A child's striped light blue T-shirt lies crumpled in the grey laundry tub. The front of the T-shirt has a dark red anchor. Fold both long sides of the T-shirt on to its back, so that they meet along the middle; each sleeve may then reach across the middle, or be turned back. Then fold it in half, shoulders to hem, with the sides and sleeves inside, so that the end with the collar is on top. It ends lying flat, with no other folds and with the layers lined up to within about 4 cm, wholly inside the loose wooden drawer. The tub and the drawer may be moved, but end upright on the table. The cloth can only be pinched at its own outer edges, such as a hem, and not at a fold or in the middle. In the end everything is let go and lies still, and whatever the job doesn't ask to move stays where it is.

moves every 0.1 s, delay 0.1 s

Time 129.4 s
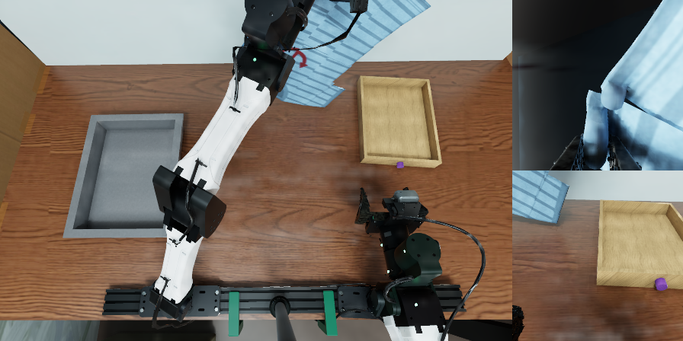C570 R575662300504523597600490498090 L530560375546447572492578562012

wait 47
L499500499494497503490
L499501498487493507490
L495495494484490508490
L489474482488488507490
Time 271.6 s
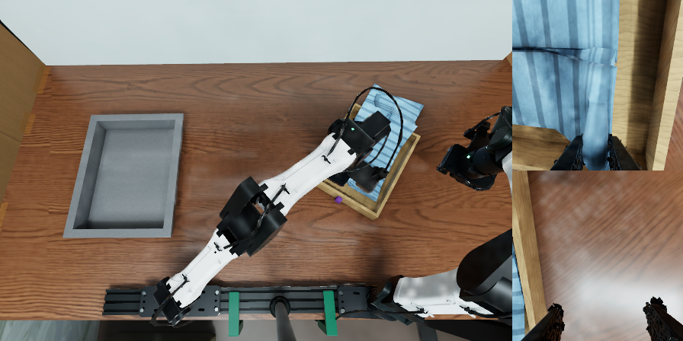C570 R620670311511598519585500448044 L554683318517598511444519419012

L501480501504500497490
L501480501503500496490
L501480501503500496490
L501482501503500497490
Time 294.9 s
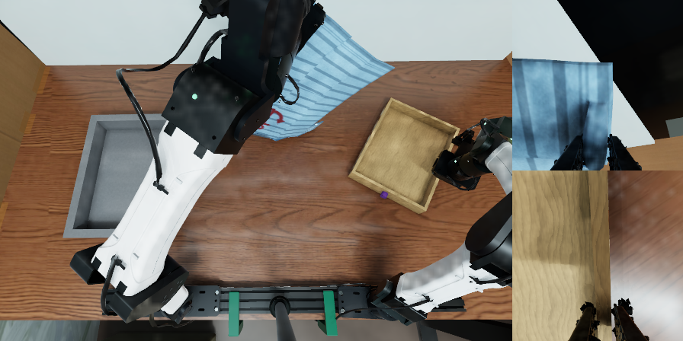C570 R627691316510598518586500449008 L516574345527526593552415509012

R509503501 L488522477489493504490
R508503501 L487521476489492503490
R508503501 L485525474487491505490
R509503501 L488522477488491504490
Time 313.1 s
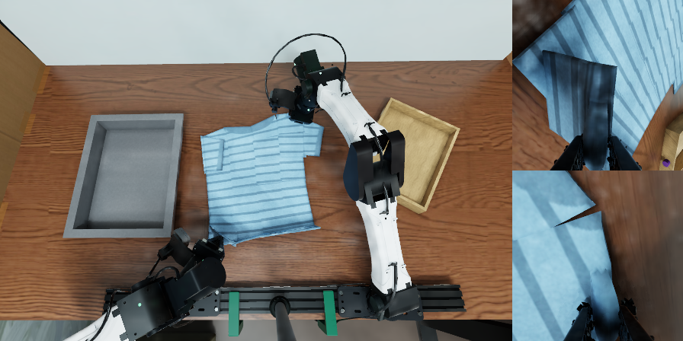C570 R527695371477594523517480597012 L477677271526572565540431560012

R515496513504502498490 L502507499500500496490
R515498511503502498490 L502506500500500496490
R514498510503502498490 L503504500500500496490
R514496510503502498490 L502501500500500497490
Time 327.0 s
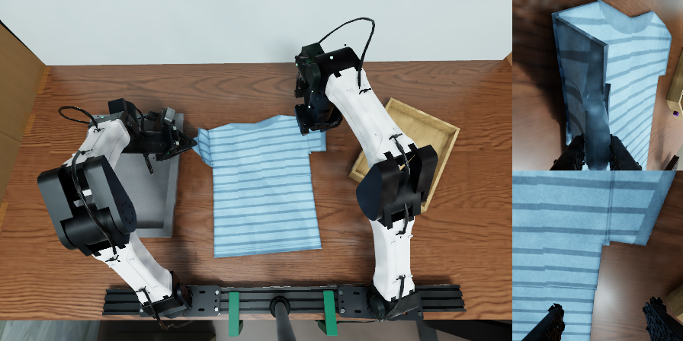C570 R536670341500600501598500522043 L455678337573564526564424506012

L494505500502499496500
L494506500502499496500
L494505499501499496500
L496502499501499497500
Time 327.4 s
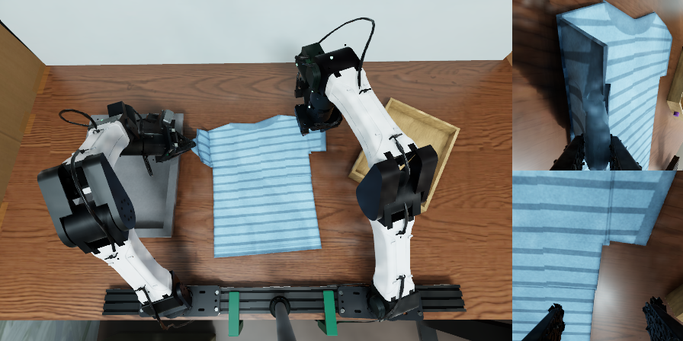C570 R536670341500600501598500522043 L454680337574562527563423506012

L497500500501499497500
L497498500502499497500
L497498500502499497500
L497498500501499497500
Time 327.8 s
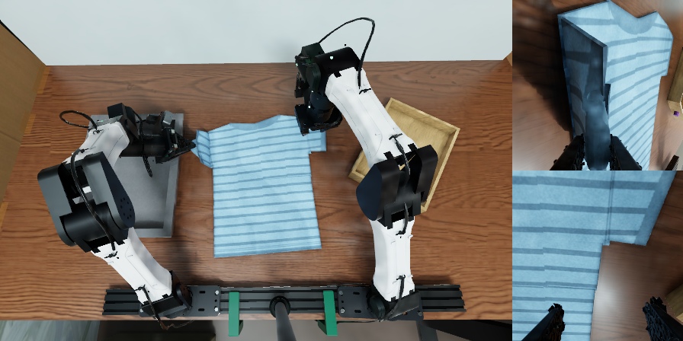C570 R536670341500600501598500522043 L453681336574562527563422506012

L498498500
L498499501
hold
hold
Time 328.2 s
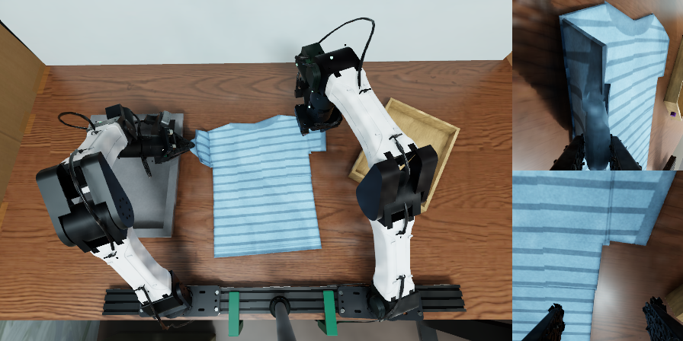C570 R536670341500600501598500522044 L453680337575560528561421506012

hold
hold
hold
L500500500500500501515
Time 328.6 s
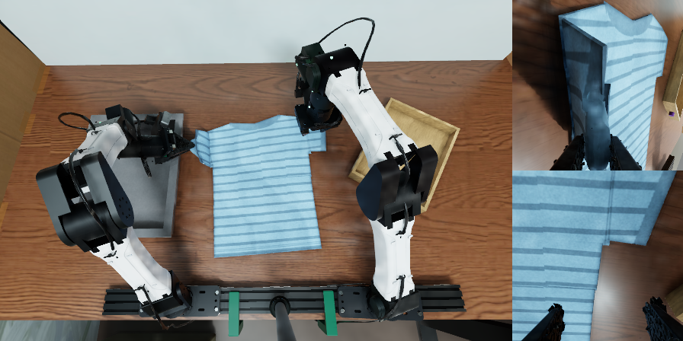C570 R536670341500600501598500522044 L453680337575560528560421506012

L500500500501500501515
L500500500500500501508
hold
hold
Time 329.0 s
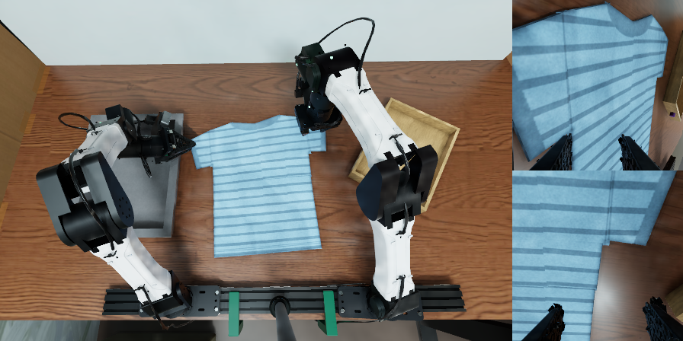C570 R536670341500600501598500522044 L453681337575559528561421505026

hold
R486502495500501502500 L497488498499502505505
R472503491500502503500 L495477497499504510505
R461504486500502504500 L491466501502507514500
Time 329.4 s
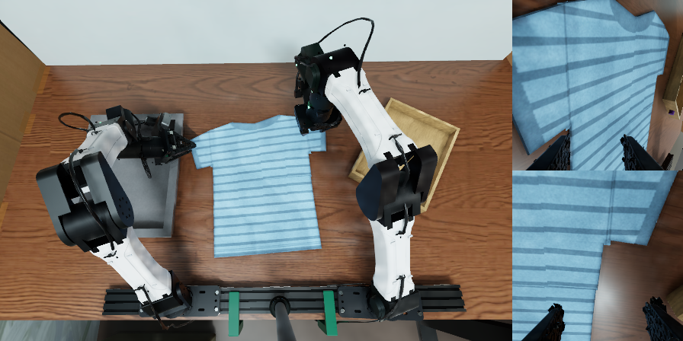C570 R535670340499600502598500522044 L453680335575561525561421509029

R456505485500503504500 L488461500506508517506
R457507483499505504500 L486462493508509519506
R461507484499506504500 L486465487508510519500
R461508485499507504500 L487471482507510519505
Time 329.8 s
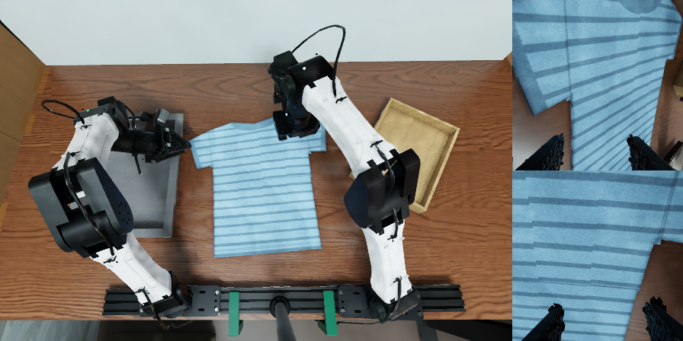C570 R520670337495600504597504523044 L450673331569570517570429507036

R461510484499507504500 L486477479506510520505
R461511484498506504500 L486481476505510519500
R461513483498506503500 L487485471503510519505
R460514484498506503500 L487489467502509518500
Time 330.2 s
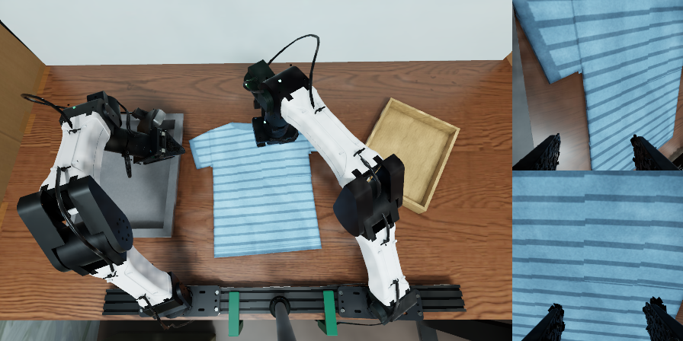C570 R507671332490599505598508520044 L447667324558580514581441498041

R460510487499506504500 L487490466501509518500
R458506488500506505500 L486489466501509518500
R457504490501507505500 L486490466501509518500
R458504491501507505500 L486490467500508518500
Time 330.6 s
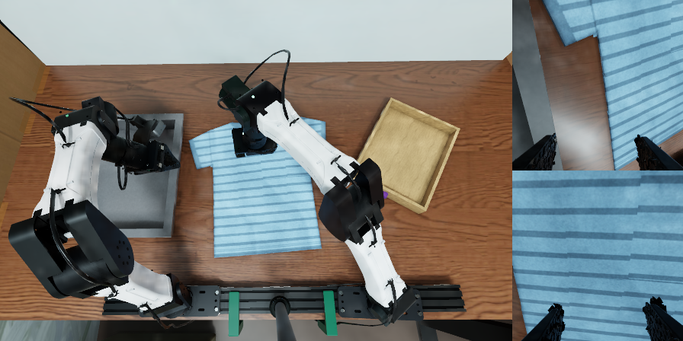C570 R493675327488599504598511518044 L445664313546588509589454491044

R458509490501506505500 L485490466500508518500
R459513490501506505500 L485491465500509519500
R461515490500506504500 L486491465500509518500
R465521491500506504500 L486491466499509518500
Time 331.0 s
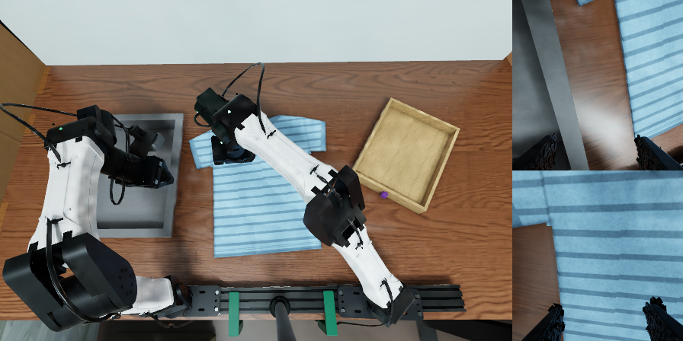C570 R479677323483598506598516515044 L442662303533594505593468484044

R469525493500506504500 L487492468499508517500
R476526493500506504500 L488493471499508516500
R485526492499505501500 L489494475499507514500
R495521492497504499500 L490494478499506513500
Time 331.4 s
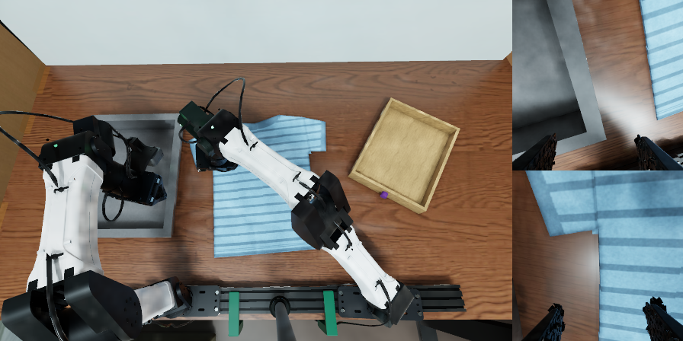C570 R468683322477597510597522513044 L439660294519598502596482477044

R500515494497503498500 L492495479499505512500
R502511497498503499500 L493495481499505511500
R502510497 L494495483500505509500
R503510497 L495495486500504508500
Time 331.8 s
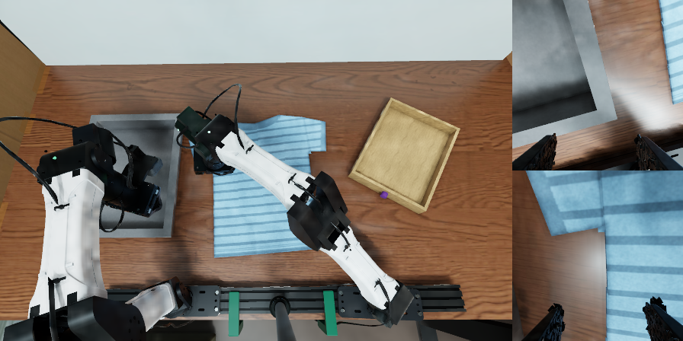C570 R467685321477597510597522511044 L437659288510599501596490474044

R503508497 L496495487499504507500
R502504498 L496496487499504507500
L496496488499504507500
L496496489500503507500
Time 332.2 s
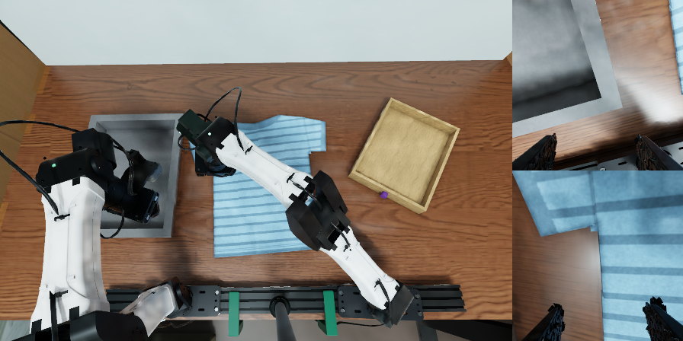C570 R468688320478597508597521509044 L436659285506600500596494471044

L497496492500503506500
R500498500 L498497494500502504500
R500497500 L499497496500502503500
R500497500 L499498496500501503500
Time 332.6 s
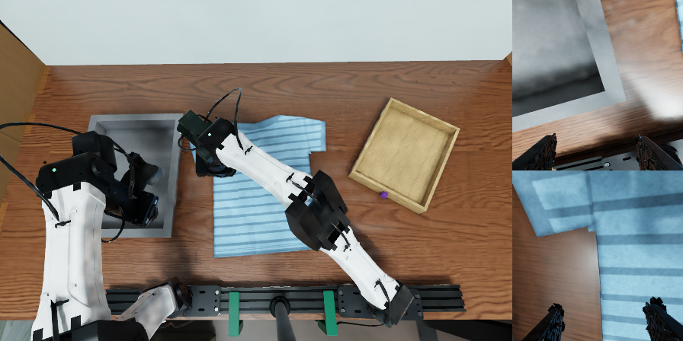C570 R468689320479597508597521509044 L435658283503600500595497470044

R499496500 L499498496500501503500
R499496501 L499497496500501503500
R499496501 L499497497
R499496501 L499498498
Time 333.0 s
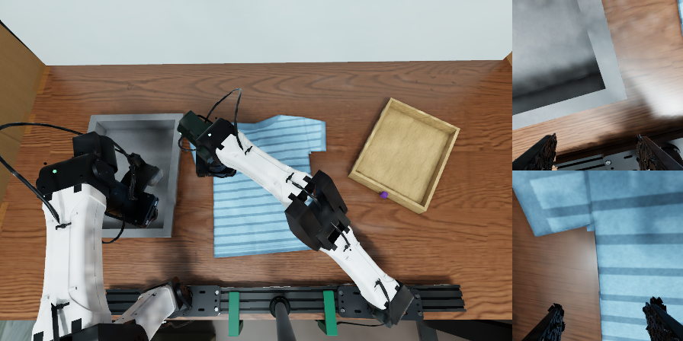C570 R468689320479597508598520509044 L435658283501600500595499469044

R499496501
R499496501
R499496501
R499496501
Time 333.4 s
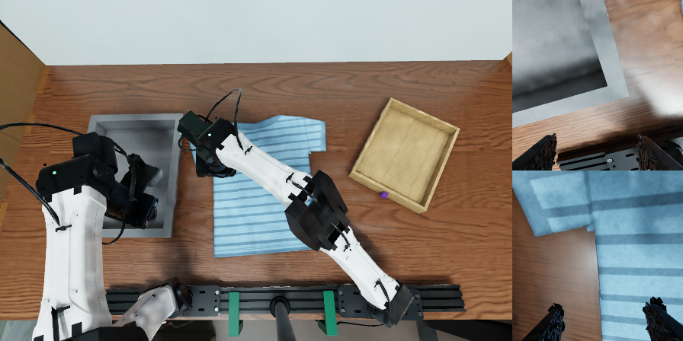C570 R468689320479597508597520509044 L435658282500600500595500469044

R499496501
R499496501
R499496501
R499496501
R499497501
R499497501
R499497501
R499497501
R499497501
R499497500
R500498500
R500498500
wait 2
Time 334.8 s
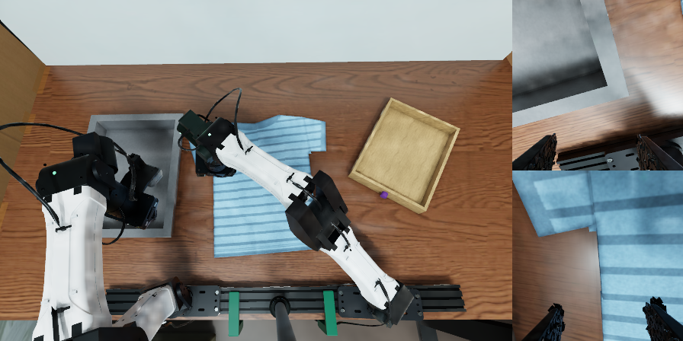C570 R468688320478597508597521509044 L435658282500600500595500469044

hold
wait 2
R500510500
R500519500
R502520498
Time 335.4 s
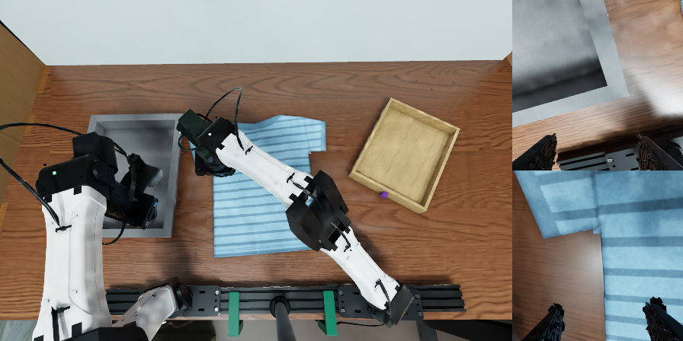C570 R467688321477597510597523509044 L435658282500600500595500469044

R506524495497500497500
R505524496498500497500
R505522496498500497500
R506523495497500497500
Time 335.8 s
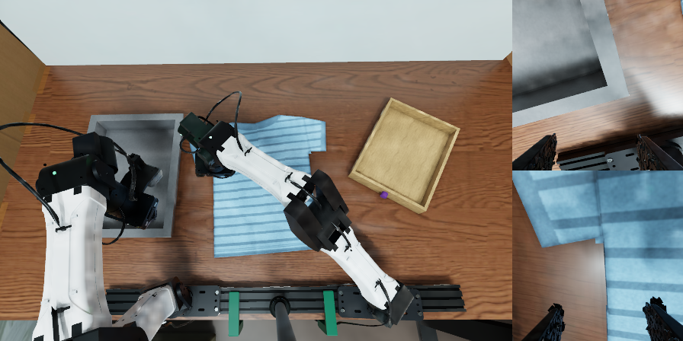C570 R466691321476596511597523509044 L435658282500600500595500469044

R506524495497500497500
R507525495497500497500
R507523495497500496500
R508522494497500496500
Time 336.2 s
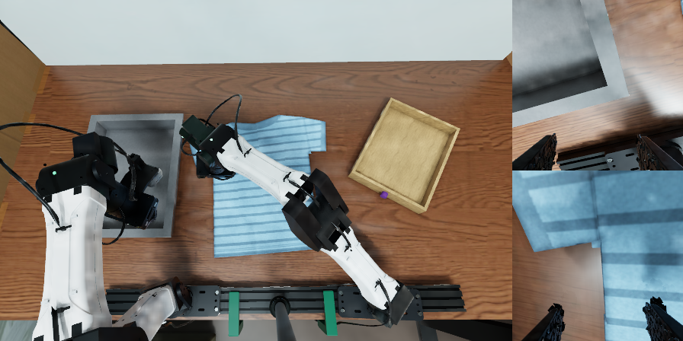C570 R466694321476596511597523509044 L435658282500600500595500469044

R508522494498500497500
R510525493497500496500
R510522492497500496500
R508516495498500497500
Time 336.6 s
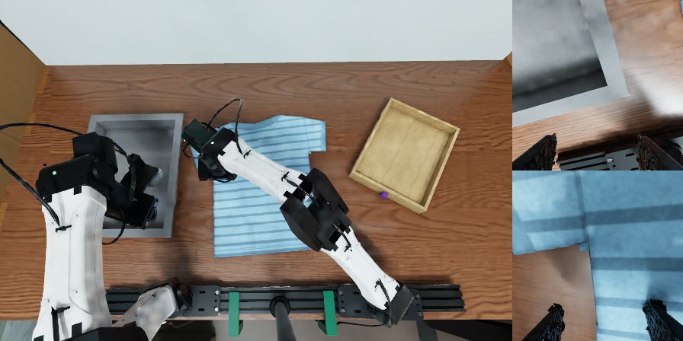C570 R467697320476597510597523509044 L435658282500600500595500469044

R508516494498500497500
R508516495498500497460
R508516494497500496460
R507515495498500497480
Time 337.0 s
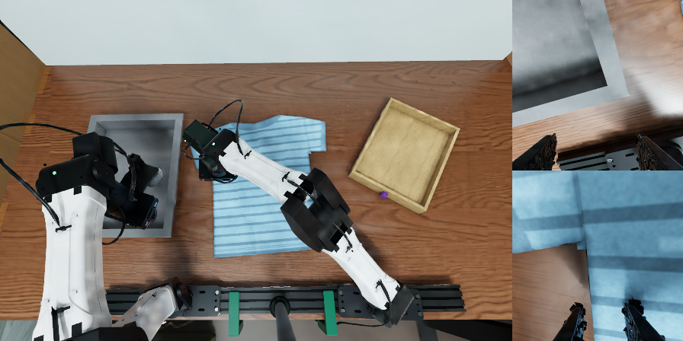C570 R467697320476596510597523509016 L435658282500600500595500469044

R507514496498500497489
R506513496498500497489
R506511496498500497489
R506511496498500497490
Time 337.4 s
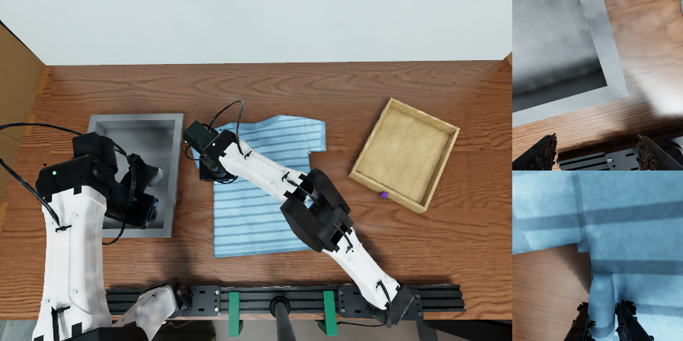C570 R467698320476596510597523509011 L435658282500600500595500469044

R506511496498500497490
R506511496498500497490
R505510496498500497490
R505510496498500497490
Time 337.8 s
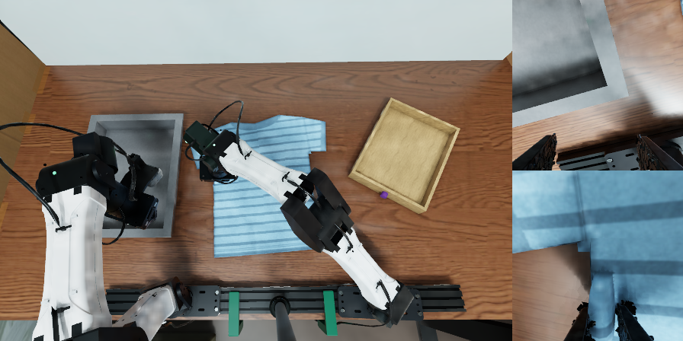C570 R467698320476596510597523510011 L435658282500600500595500469044

R505510496497500497490
R504510496497500498490
R503510497
R505489498498500504490
R506468498497500510490
R509451498497500517490
R509435505498501524490
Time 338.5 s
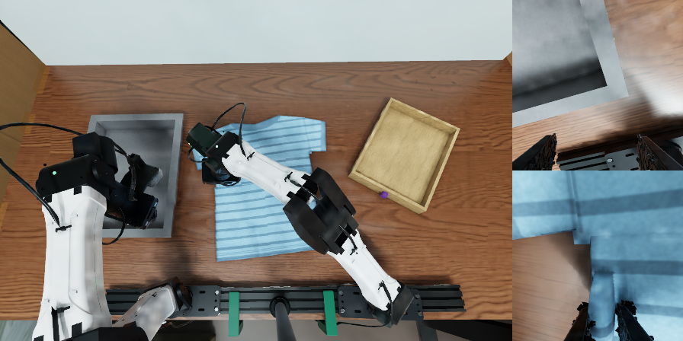C570 R470697317475597506596525510011 L435658282500600500595500469044

R510422513501501529490
R512416514502501531490
R518422511502500531490
R523429508502499530490
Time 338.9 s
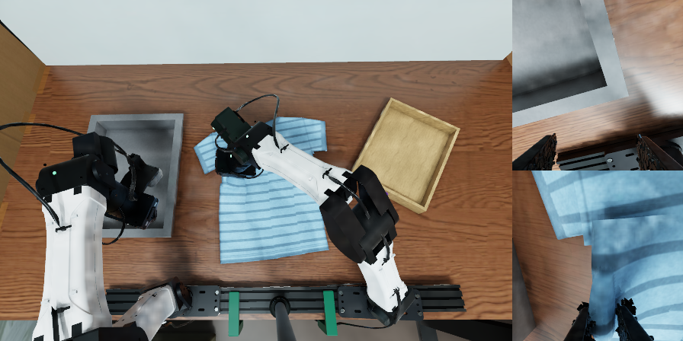C570 R477682318454589504589546505011 L435658282500600500595500469044

R528442507501498529490
R531450507502497528490
R521459505503497523490
R521470504503496522490
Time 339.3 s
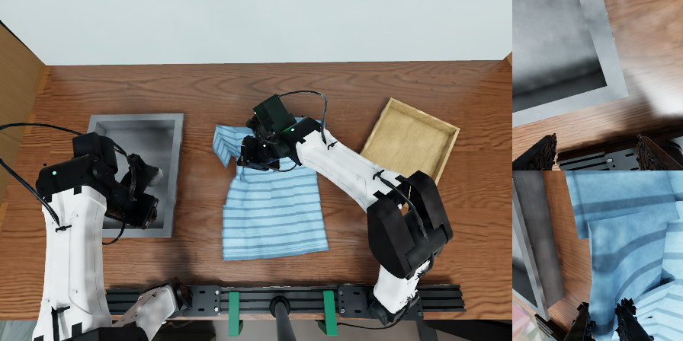C570 R488672320435576504576565501011 L435658282500600500595500469044

R523478505504496523490
R526482505504497521490
R524491506505497517490
R518496506507496515490
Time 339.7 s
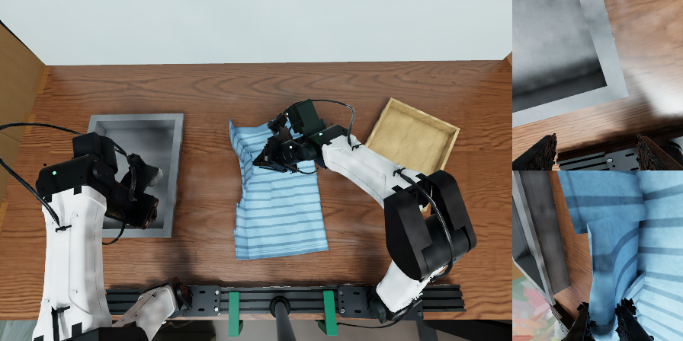C570 R498675320424565502564576498011 L435658282500600500595500469044

R514499506507496513490
R509496507506497510490
R505500507505498508490
R502504508505498506490
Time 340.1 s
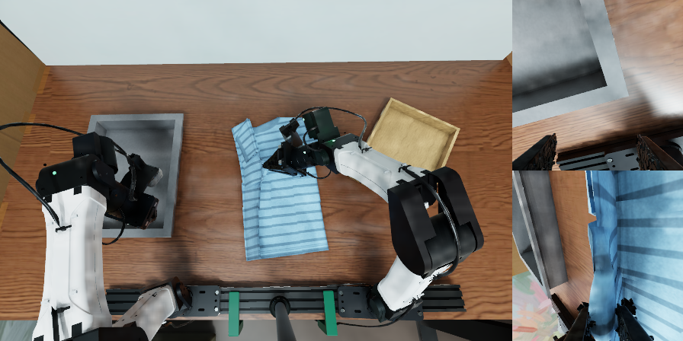C570 R503678320418558503558582501011 L435658282500600500595500469044

R502508507503498505490
R502506508503499504490
R502502509504499504490
R501500510504499504490
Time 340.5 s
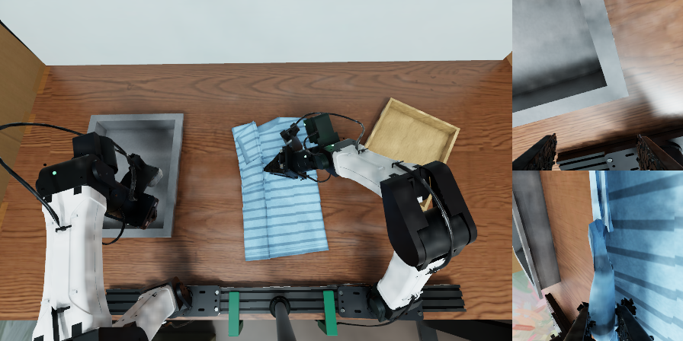C570 R504684319418557502557582501011 L435658282500600500595500469044

R501499510504499505490
R501499510504499505490
R501499510504499504490
R501498510504500504490
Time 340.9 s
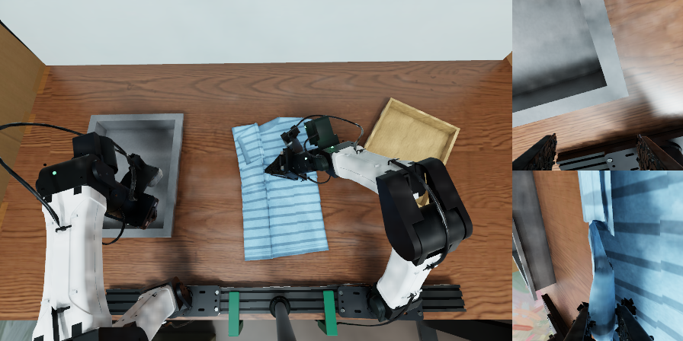C570 R505687319418557502557582502011 L435658282500600500595500469044

R500495510504500504490
R501493510504500504490
R500491510504500504490
R500491510504500504490
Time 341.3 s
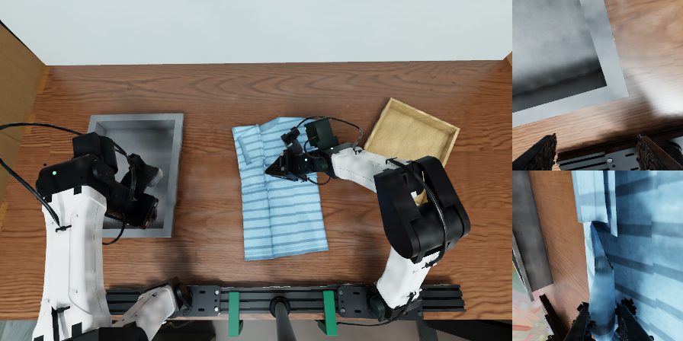C570 R505688319418557502557582502011 L435658282500600500595500469044

R500491510504500504490
R499490510504500504490
R499492509503499503490
R499493507502499502490
